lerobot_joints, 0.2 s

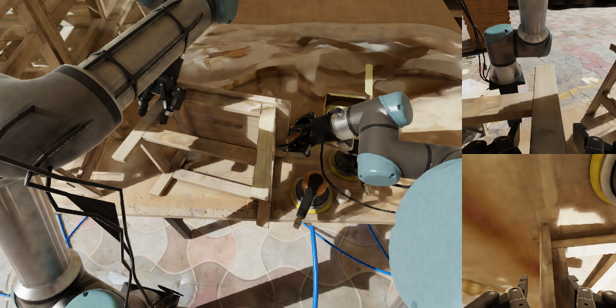R joints 89 -69 118 -146 -43 -83, 538 12 100, 10 73 -67, -99 10 -4, 50. L joints 78 -63 70 -45 -87 2, 457 354 248, -76 21 -62, 26 96 1, 65. Camera 77 -3 761, 50 21 -84, 22 -97 -11
{"right_j1.pos": 88.6, "right_j2.pos": -69.5, "right_j3.pos": 118.0, "right_j4.pos": -146.0, "right_j5.pos": -42.6, "right_j6.pos": -83.1, "right_grip.pos": 57, "left_j1.pos": 77.5, "left_j2.pos": -62.6, "left_j3.pos": 69.9, "left_j4.pos": -45.4, "left_j5.pos": -87.5, "left_j6.pos": 1.8, "left_grip.pos": 75}

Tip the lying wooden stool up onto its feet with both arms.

{"right_j1.pos": 89.0, "right_j2.pos": -69.2, "right_j3.pos": 117.9, "right_j4.pos": -146.5, "right_j5.pos": -42.6, "right_j6.pos": -82.6, "right_grip.pos": 10, "left_j1.pos": 77.5, "left_j2.pos": -63.3, "left_j3.pos": 70.8, "left_j4.pos": -46.0, "left_j5.pos": -87.4, "left_j6.pos": 1.6, "left_grip.pos": 28}
